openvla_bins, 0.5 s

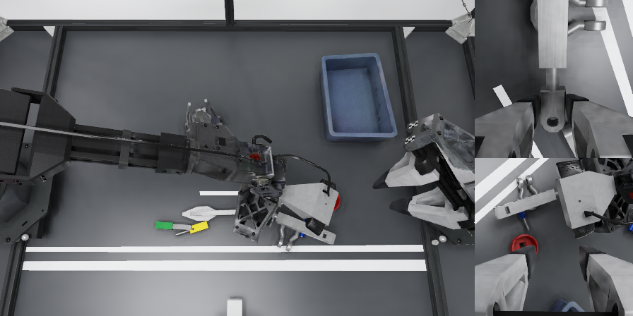R 204 50 448, -59 32 74, -66 -72 -21, 34. L 51 103 656, 9 45 89, -39 84 -38, 20. Camera 704, -1 -29 -96

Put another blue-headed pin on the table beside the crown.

128 128 128 128 128 128 151 128 128 128 128 127 128 0
